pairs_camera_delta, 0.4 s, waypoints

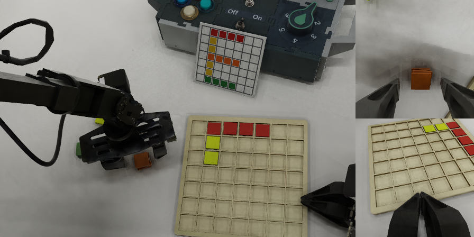R 211 134 699, -70 3 71, 35 -86 37, 0. L -66 71 766, 14 43 89, 97 -25 -3, 51. Camera 729, -14 -43 -89

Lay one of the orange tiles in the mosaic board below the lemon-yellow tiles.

R: position x=+1 y=+1 z=+3 rotation rx=-0.4 ry=+0.7 rz=-0.3 | L: position x=+0 y=-1 z=+1 rotation rx=+0.1 ry=-0.1 rz=-0.2 grip=-36
